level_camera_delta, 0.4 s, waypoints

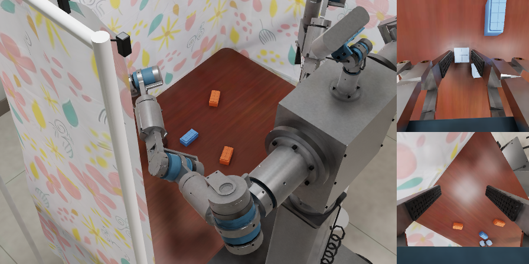R 358 1302 1351, 0 100 -1, 2 -1 -100, 92. L -138 1439 1171, 18 96 20, 76 0 -65, 42. Camera 1463, 0 77 64, 100 0 0

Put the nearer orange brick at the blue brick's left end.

R499498500 L500495500500500500505
